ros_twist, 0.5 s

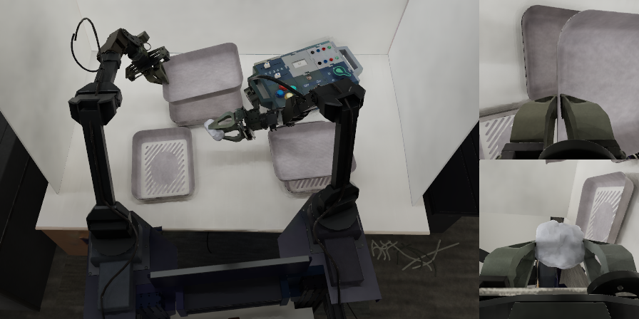R 287 3 187, 5 97 -24, 13 -24 -96, 55. L 505 144 174, -3 -48 -88, 4 -88 47, 2. Camera -425 15 1233, 50 -6 -86, -12 -99 0

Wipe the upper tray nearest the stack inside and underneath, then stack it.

right_twist: {linear: {x: -0.075, y: 0.041, z: -0.016}, angular: {x: -0.83, y: -0.91, z: 0.74}}
right_gripper: {position: 0.030}
left_twist: {linear: {x: 0.022, y: 0.006, z: -0.119}, angular: {x: 0.19, y: 0.01, z: 0.00}}
left_gripper: {position: 0.000}
